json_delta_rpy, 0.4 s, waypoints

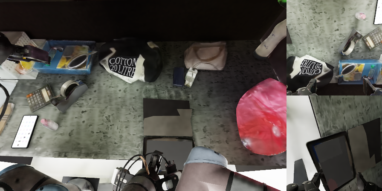R 125 -22 176, 38 -27 -88, 86 -23 45, 71. L 378 356 429, 48 0 -88, 2 100 1, 87. Camera 85 14 774, 48 4 -88, 5 -100 -2

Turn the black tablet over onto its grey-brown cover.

{"right": {"position": {"x": -49.5, "y": -19.5, "z": -95.6}, "rotation": {"roll": -12.4, "pitch": -33.9, "yaw": 3.1}, "grip": 0.70}}
